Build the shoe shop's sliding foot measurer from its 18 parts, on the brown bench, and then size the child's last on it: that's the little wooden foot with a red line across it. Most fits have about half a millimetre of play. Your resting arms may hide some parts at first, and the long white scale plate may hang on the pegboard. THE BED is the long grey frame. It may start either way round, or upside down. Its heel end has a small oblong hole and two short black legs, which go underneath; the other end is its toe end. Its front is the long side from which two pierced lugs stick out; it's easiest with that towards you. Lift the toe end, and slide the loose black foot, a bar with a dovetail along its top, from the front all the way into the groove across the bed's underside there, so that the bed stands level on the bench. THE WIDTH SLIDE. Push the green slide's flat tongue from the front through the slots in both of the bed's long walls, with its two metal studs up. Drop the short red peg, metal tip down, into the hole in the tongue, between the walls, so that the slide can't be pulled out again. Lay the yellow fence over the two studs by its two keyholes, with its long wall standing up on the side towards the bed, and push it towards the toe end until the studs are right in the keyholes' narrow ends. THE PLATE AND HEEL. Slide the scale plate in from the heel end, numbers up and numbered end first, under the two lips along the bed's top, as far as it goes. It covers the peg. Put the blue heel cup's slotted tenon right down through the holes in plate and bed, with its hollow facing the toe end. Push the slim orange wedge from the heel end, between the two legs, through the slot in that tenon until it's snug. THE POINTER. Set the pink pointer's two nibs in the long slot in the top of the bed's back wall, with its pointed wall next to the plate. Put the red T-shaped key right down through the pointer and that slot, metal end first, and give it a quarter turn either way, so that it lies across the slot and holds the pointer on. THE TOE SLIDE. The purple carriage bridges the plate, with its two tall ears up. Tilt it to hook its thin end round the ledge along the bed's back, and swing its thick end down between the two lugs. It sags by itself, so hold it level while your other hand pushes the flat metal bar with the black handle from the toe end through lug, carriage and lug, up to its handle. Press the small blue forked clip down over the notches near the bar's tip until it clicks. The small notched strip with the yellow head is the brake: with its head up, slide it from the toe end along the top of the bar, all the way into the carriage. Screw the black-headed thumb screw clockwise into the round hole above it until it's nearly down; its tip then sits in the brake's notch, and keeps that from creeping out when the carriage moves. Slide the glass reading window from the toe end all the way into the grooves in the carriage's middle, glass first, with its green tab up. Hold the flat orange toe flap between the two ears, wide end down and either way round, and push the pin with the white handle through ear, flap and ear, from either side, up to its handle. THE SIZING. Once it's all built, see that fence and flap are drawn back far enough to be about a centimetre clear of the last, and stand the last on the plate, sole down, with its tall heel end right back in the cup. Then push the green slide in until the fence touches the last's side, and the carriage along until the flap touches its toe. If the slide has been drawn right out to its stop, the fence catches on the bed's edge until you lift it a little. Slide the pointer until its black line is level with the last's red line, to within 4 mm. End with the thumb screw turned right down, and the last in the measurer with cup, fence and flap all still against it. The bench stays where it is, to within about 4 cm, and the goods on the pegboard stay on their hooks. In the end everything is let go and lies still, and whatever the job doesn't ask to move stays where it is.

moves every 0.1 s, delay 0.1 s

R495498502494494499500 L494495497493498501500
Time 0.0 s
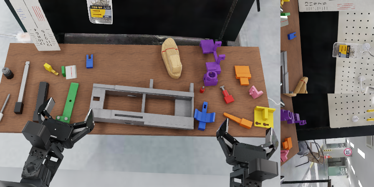C564 R566685321520497598598507480107e548655190 L453686334531509595595493470107e425657200

R490497504488489497500 L487491494486495503500
R490491503488487496500e547490489 L479491491484494504479e475495490
R488492502487486497500e555488495 L476498488484494504479e468495496
R486493503487484496500 L475504486484496505468
R486492503487485496500 L473506486483495504481
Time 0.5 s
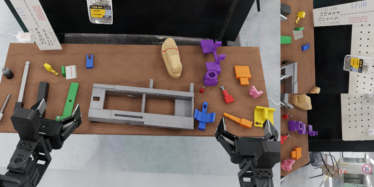C564 R561685323501519598600502499107e563652186 L444686330521535591598492481085e417656197

R488492504487486496492 L468507488483494504474
R489489506489486496492 L468505490484494504482e480499516
R489489507489486496487 L469506492484494504478e479500521
R488490507488486495492e531491529 L469508493484495505487
R488489508490486494489 L475512499484494504493
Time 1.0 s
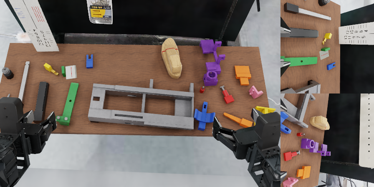C564 R554685324478545587597501524095e578648193 L429692323509565576600496492049e411656203

R486490508490485494493 L479516504485494504500
R485492507489485494489 L489509506492497502500e495501523
R485491508491485493492 L496501505e489498508
R484492508492485493489 L497500501
R485495507491485493492
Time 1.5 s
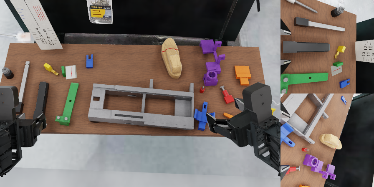C564 R546683325462565566587501549080e590643211 L422697324501577564600500499045e410657214

R485494507491485492489
R485494507492485491493 Le488496499
R484494508494484491490 Le486496499
R484495508494484491493 L497502500
R485496507494484490489 L500502499
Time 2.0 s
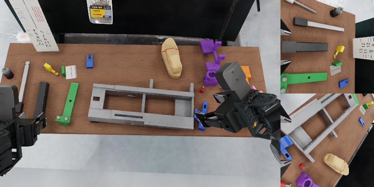C564 R537684326456580541570501572065e594634233 L423697324501576564600500499045e407656214

R484496507495484490492
R484496507496483490489 Le490497499
R484496507496483490493 Le488496499
R483496507497483491490 L497502499
R482496507498483491493 L499502498
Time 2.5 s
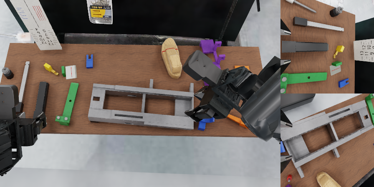C564 R529684327461590518545501589050e592624252 L423696324501576564600500499045e404655215

R483497506499482491489 L500502499
R483497506499482491492
R484498506499482491489 Le493497499
R483498506500482492492 Le491497499
R485498505501482492492 L498502499
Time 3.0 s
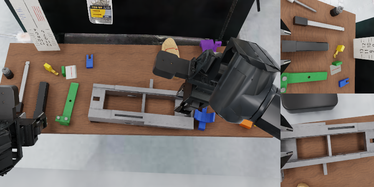C564 R521684329472596503515501599035e585615265 L423697324501576564600500499045e403655215

R485499504501482492500 L499502499
R485499504501481493500 L500501498
R485500505501481494500 L500501499
R487500505502481494500
R488501504502481494500
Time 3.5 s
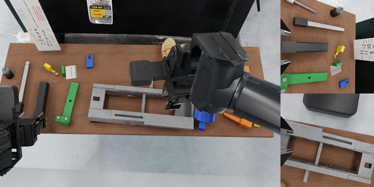C564 R514685330484599496480500598029e577609273 L423697324501577564600500499045e402654215

R488502504502481495500
R488502504502481496500
R489503503502481497500 Le494498499
R490503504503481498500 Le494497499
R492504504503481498500
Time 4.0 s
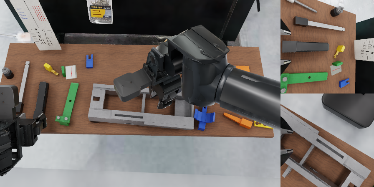C564 R507686332492600495447500585029e571607277 L423697324501577564600500499045e401654215

R492505504502481498500
R492506503502481499500
R493505504502481499500
R493506504502481500500
R493506505502482500500
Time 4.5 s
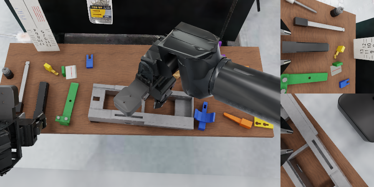C564 R503689333495600497420498560029e565606279 L422697324501577564600500499045e401653215

R494507504502482500500
R494507504503481500500
R495506504502482500500
R495505503501485500500
R496504504502488500500
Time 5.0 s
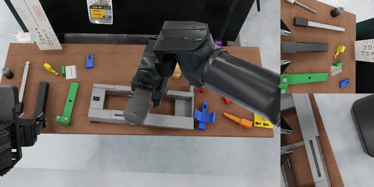C564 R500693334495600498405496531029e558606281 L422697324501577564600500499045e401653215

R496505503502488500500
R496505503502487500500
R496504503501488500500
R498501502501494500500
R499500502
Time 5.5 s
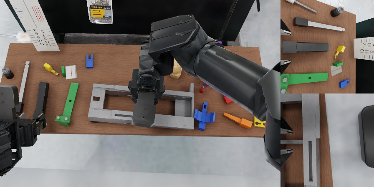C564 R498696335494600499401495510029e551605282 L422697324501577564600500499045e401653215

hold
hold
hold
hold
hold
hold
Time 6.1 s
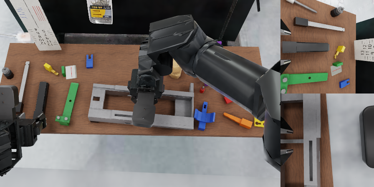C564 R498696335495600500401495509029e550605283 L422697324501577564600500499045e401653215

hold
hold
hold
hold
hold
hold
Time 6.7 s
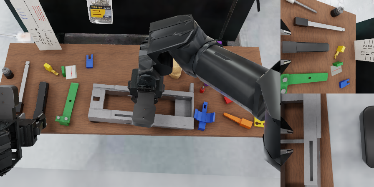C564 R498696336495600500401495509029e551605283 L422697324501577564600500499045e401653215

hold
hold
hold
hold
hold
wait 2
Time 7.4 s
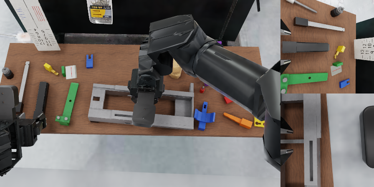C564 R498696336495600500401495509029e551605283 L422697324501577564600500499045e401653215

hold
hold
hold
hold
hold
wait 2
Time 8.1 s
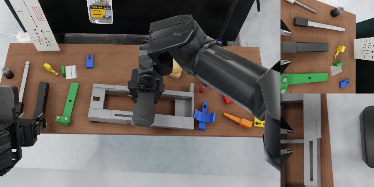C564 R498696336495600500401495509029e550605283 L422697324501577564600500499045e401653215

hold
hold
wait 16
R499510501
R498519501500499500500
R498521497
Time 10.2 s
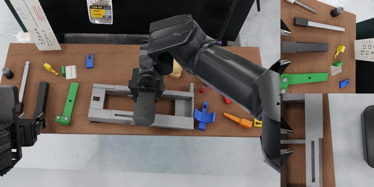C564 R498698337494600501401494509029e549606282 L422697324501577564600500499045e401653215

R497518496
R498515498
R498513497
R499509497
R499505497499499500471
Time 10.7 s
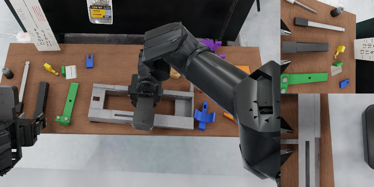C564 R498705337495600501401494508029e543609281 L422697324501577564600500499045e401653215

R499502498499499500471
R499501498500500500483
R499502498500500499493
R499502498499500500493e498504498
R499502498499500500493
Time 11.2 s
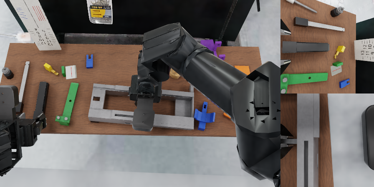C564 R498705336495600500400495508008e542610281 L422697324501577564600500499045e401653215

R496496497499500499493
R493490496499500497493
R494491497
R495494499
R497496501
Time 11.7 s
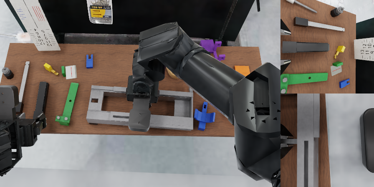C564 R497704335498600499400498507008e541610281 L422697324501577564600500499045e401653215

R497496502
R497496502
R497496502
R497496502
R497496502
R497496502
R498497502
R498498501
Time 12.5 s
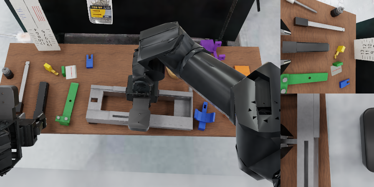C564 R497703335498600499400498508008e541610281 L422697324501577564600500499045e401653215

hold
hold
hold
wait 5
R495489495502506500493
R490479490504512500493
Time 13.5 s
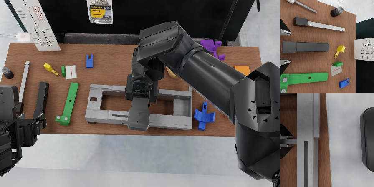C564 R496702335498600500400498510008e543610281 L422697324501577564600500499045e401653215

R488481485504515502493
R490489486504518501493
R492498485503518501493
R492502486502518501493
R496503490501519501493
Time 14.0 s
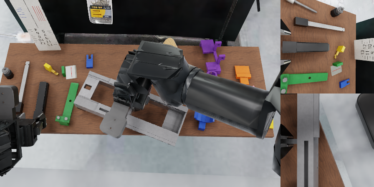C564 R491695331500600509409496540008e557612279 L422697324501577564600500499045e401653215

R497503493500519502493e503518491
R499503496500519502493e501517492
R499504496499519502493
R499503496499518502493
R496501496500518502493
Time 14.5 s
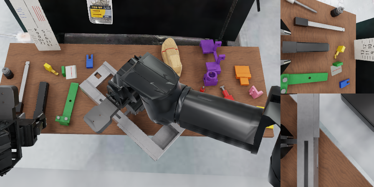C564 R491695330501600509429495571008e557618276 L422697324501577564600500499045e401653215

R496501495500519502493
R496502496500519503493
R496502497500518503493
R497502497500518502493
R496501497500518502493
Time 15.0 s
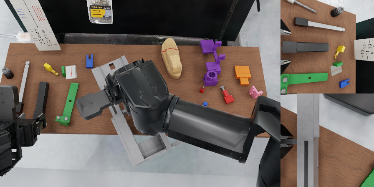C564 R491696330501600508460493591008e553623274 L422697324501577564600500499045e401653215

R497501498500519502493
R497501498500519502493
R497502498500519502493
R497502499501519502493
R497501499501519502493
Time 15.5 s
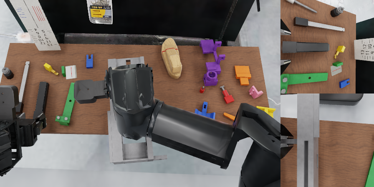C564 R490696329501600508495492600008e546626273 L422697324501577564600500499045e401653215

R497501499500519502493
R497501499500519502493
R497501499501519501493
R497502499501519501493
R500495504502519500493
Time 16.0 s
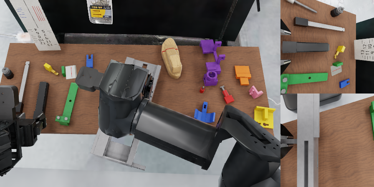C564 R489698327499600506530494595008e539625273 L422697324501577564600500499045e401653215

R503492507503521503493
R500493505501515500493e500461520
R500494504500517499493e499456521
R502493508501523499493e499456519
R505491511502529499493e499464514
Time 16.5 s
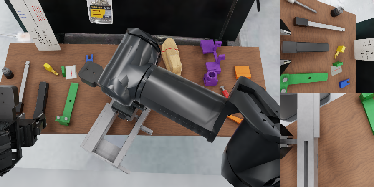C564 R488698326497600506549496587008e539614279 L422697324501577564600500499045e401653215

R506490512502533499493e499474510
R507491513502535498493e500485505
R508493512501533498493e500496501
R509497510500529499493
R506503505499523501493
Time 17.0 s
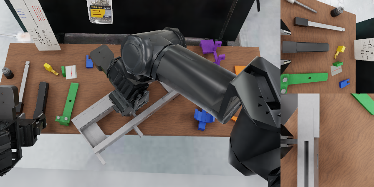C564 R489695329500600509582495557008e539608282 L422697324501577564600500499045e401653215

R504507501497520502493
R505509502496520501493
R506510504496520500493
R504511503496519501493
R502511501496517501493
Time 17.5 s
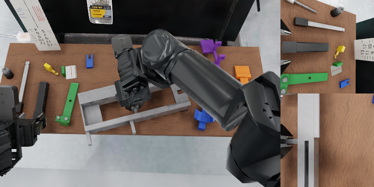C564 R491697332500600504597499523008e540612280 L422697324501577564600500499045e401653215

R502511501497514500493
R501510500498512500493
R501510499498507499493
R501511498498504500493
R503509501499503499493
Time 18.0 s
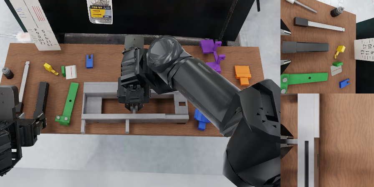C564 R491701333498600500600502501008e539614279 L422697324501577564600500499045e401653215

R504505502499502498493
R503504501
R503504500
R501503500
R501503500
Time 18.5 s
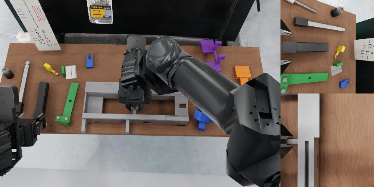C564 R492703333499600500600501498008e539613280 L422697324501577564600500499045e400653215

R501503500
R500502500
R500502500
R500502500
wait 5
R500500500500500500493 L500509505
L500518511
L501513508
L501510508
L500511510
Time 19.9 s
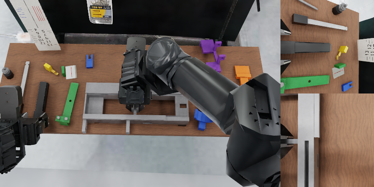C564 R492703333499600500600501498008e539613280 L422702327501577564600500499045e400653217

L501509507
L501507506
L501507506
L501506505
L501502503501500500460
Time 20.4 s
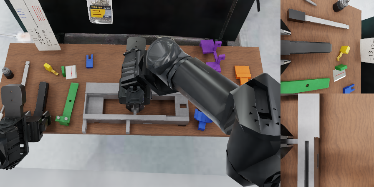C564 R492703333499600500600501498008e539613280 L422707329501577564600500499045e401653219

L500499502501500500460
L500500500500500500468
L501500500500500500475
L501500500500500500475
L501500500500500500475
L501493500
L501485500
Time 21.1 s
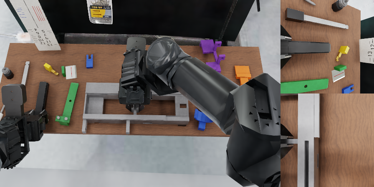C564 R492703333499600500600501498008e539613280 L422707330500577564600500499026e401653219

L500487501
L499493503
L499498501
L500498501
L500499501
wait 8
L503477496
L505456490
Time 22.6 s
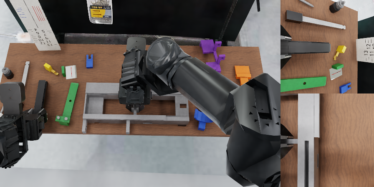C564 R492703333499600500600501498008e539613280 L423702329500577564600500499026e402654219

L509447487
L512449483
L518453478e523508502
L520456476e517505502
L519469476
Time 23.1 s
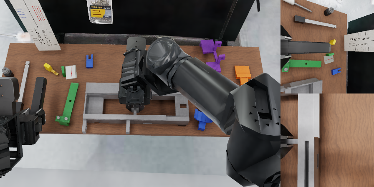C564 R492703333499600500600501498008e539613280 L430679319501577564600500499026e410657219

L519479478
L521484478e501500490
L525493476e495499482
L527501474
L529503473
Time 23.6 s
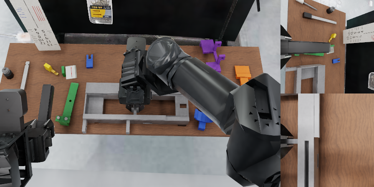C564 R492703333499600500600501498008e539613280 L440669307500576565600500500026e413658215

L528510476e497497472
L528518479e486493470
L528523477
L526527480
L523531484e484491481
